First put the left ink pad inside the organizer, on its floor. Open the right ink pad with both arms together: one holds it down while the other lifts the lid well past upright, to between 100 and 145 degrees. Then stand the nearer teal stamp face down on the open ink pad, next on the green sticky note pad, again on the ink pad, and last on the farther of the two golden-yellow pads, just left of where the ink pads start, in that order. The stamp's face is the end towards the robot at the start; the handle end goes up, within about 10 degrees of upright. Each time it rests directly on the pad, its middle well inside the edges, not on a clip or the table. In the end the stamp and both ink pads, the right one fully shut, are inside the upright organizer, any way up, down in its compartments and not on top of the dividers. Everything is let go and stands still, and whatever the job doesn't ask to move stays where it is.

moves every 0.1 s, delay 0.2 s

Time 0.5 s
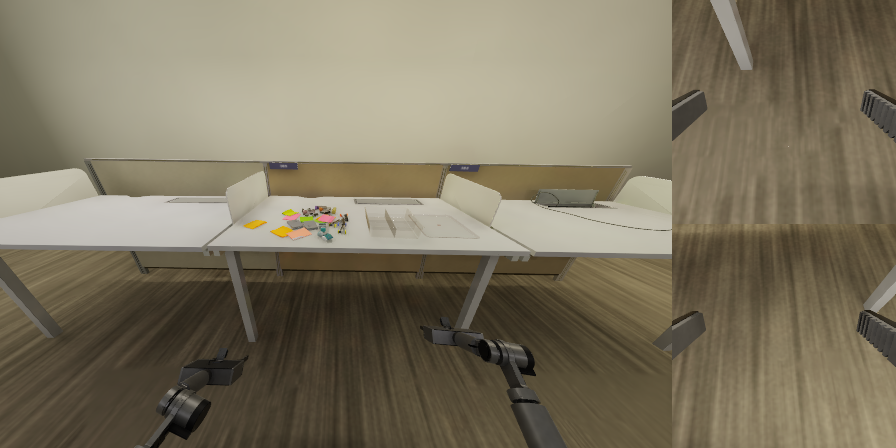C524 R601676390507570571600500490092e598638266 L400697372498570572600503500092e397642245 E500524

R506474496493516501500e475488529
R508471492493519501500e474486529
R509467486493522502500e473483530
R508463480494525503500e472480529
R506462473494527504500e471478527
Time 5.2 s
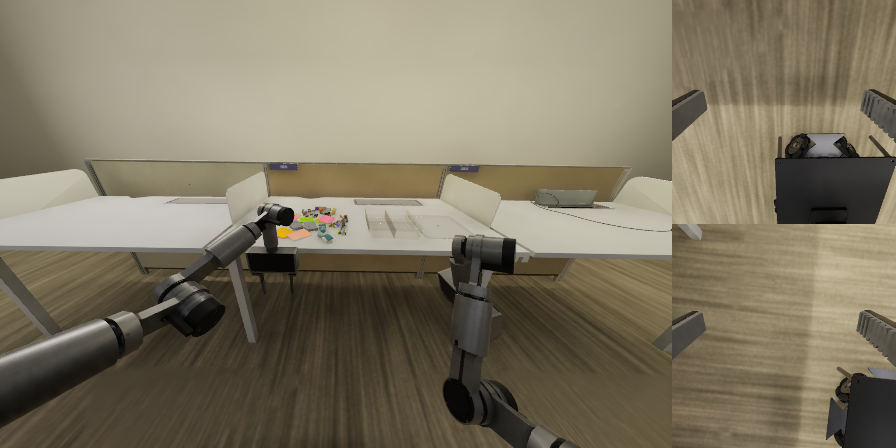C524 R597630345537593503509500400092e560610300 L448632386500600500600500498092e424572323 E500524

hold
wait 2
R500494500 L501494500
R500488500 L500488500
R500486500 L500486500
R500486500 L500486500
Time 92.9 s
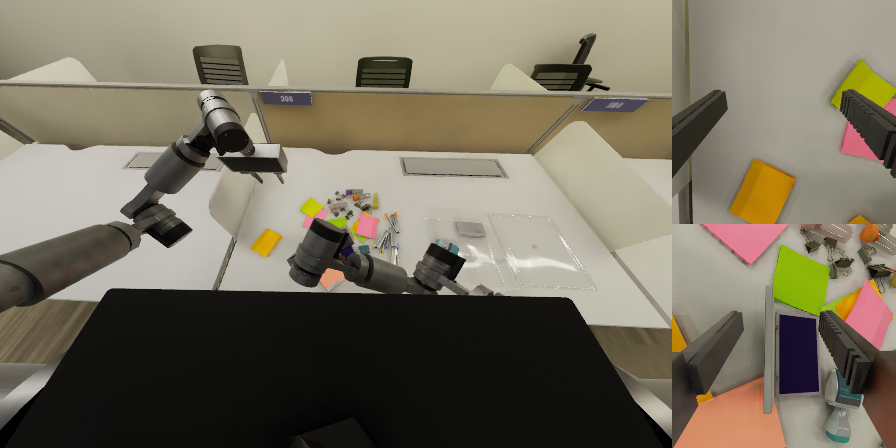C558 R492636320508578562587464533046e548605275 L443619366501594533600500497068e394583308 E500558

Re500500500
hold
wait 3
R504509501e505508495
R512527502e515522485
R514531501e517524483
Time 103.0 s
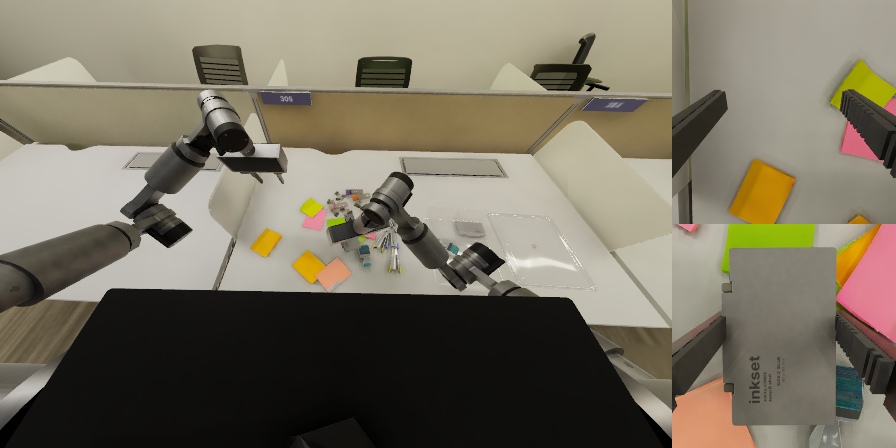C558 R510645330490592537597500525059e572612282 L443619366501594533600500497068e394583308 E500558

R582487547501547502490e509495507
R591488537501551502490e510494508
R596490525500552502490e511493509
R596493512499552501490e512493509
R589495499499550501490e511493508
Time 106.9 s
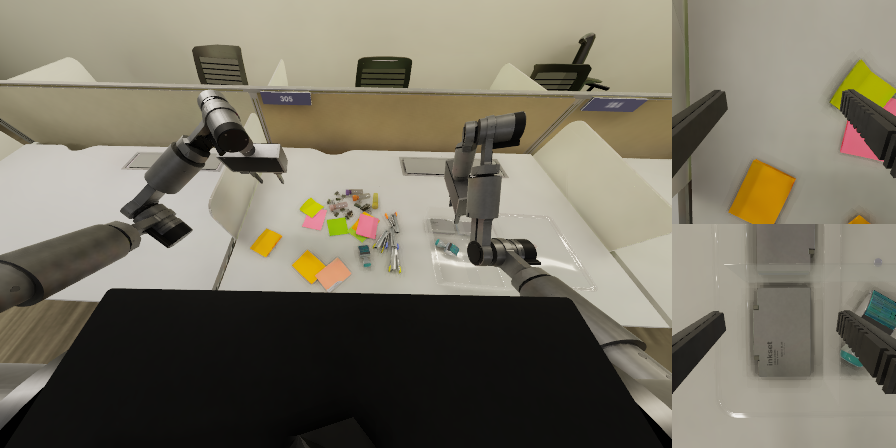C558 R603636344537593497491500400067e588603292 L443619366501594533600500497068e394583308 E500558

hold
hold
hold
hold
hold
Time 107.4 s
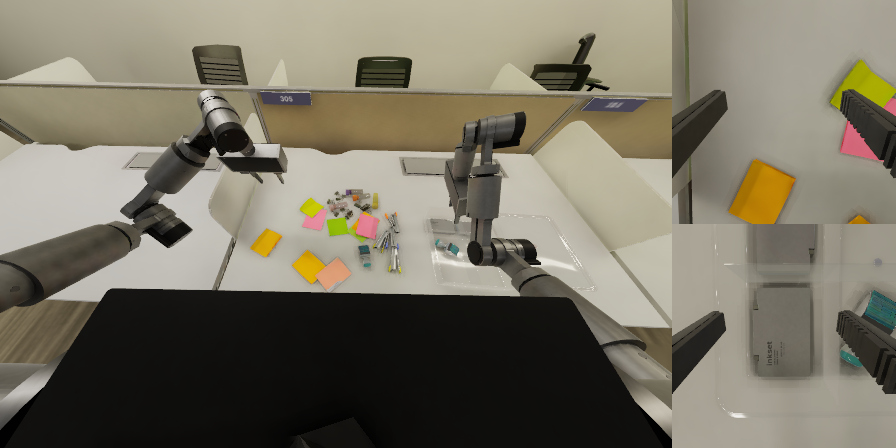C558 R603636344537593497491500400067e588603292 L443619366501594533600500497068e394583308 E500558

hold
hold
hold
hold
hold
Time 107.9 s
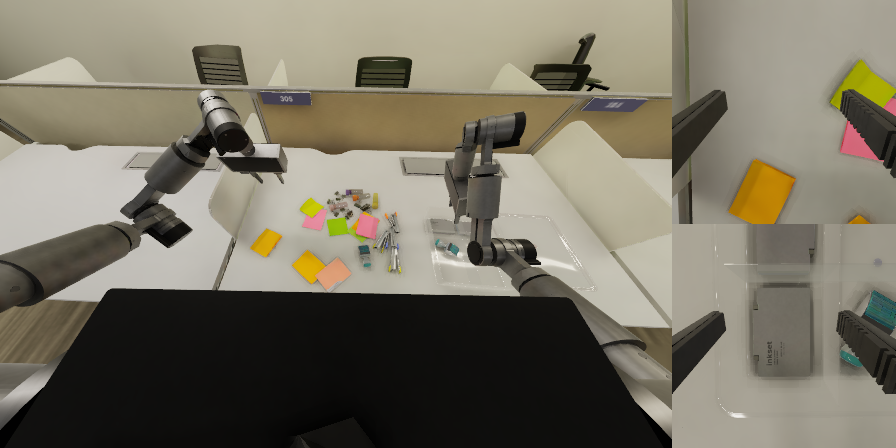C558 R603636344537593497491500400067e588603292 L443619366501594533600500497068e394583308 E500558

done
